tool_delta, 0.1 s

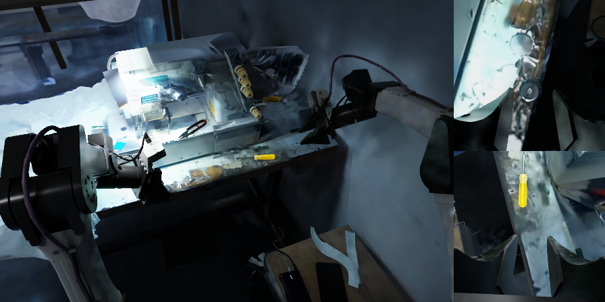R 223 566 624, -88 47 8, -5 -25 97, 36. L -176 643 491, 74 53 42, 53 -8 -84, 47. Camera 664, 0 71 70, 100 0 0

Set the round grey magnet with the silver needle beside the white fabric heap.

R495499502501500501501 L496500501500498500501
